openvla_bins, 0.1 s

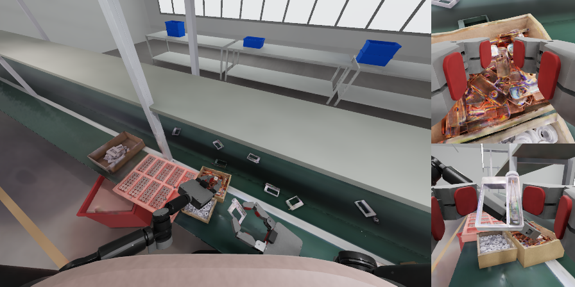R 91 287 614, -78 -56 29, 61 -55 57, 33. L 2 229 890, 48 -7 88, 78 48 -39, 35. Base. Camera 879, 1 -69 -73

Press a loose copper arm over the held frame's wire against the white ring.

128 128 128 128 128 128 57 128 129 129 128 127 127 83 128 128 128
